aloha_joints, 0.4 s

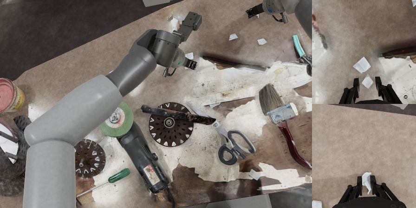R joints 62 25 -73 -34 63 43 10, 654 -267 13, 46 14 -88, 28 -96 0, 16. L joints -74 6 102 -54 -109 51 23, 524 -19 16, 23 -16 -96, -59 -81 0, 32. Camera 158 -47 850, 29 17 -94, -16 -96 -22
[-1.298, 0.103, 1.772, -0.945, -1.904, 0.898, 0.408, 0.44, 1.082, 0.434, -1.276, -0.594, 1.096, 0.759, 0.181, 0.22]

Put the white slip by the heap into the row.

[-1.317, 0.099, 1.810, -0.946, -1.937, 0.879, 0.396, 0.45, 1.088, 0.494, -1.244, -0.715, 1.127, 0.830, 0.110, 0.15]
